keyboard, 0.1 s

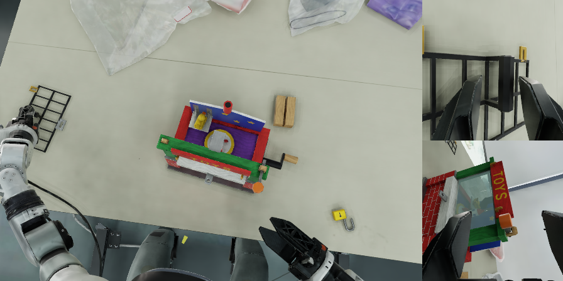R 98 629 8, -77 2 64, 16 -96 22, 59. L -421 813 265, -23 63 74, 22 -70 67, 30. Camera 837, 0 97 24, 100 0 0

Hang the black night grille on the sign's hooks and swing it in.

L> d1 x30
